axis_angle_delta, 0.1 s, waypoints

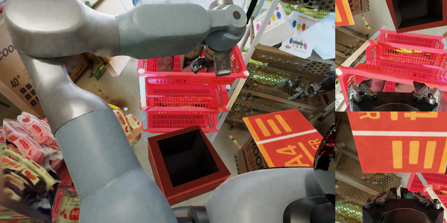R 511 -414 606, 29 15 -95, -23 97 8, 10. L 547 -6 714, 45 -15 -88, -1 98 -18, 89. Camera -2 201 1227, 58 -7 -81, -4 -100 6

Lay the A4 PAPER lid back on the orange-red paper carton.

right position: -0.9 -2.5 -1.8; rotation: -0.51 -0.55 -0.66 0.9; gripper: 0.9
left position: -3.9 -2.6 -3.1; rotation: -0.32 0.89 -0.34 0.9; gripper: 7.9
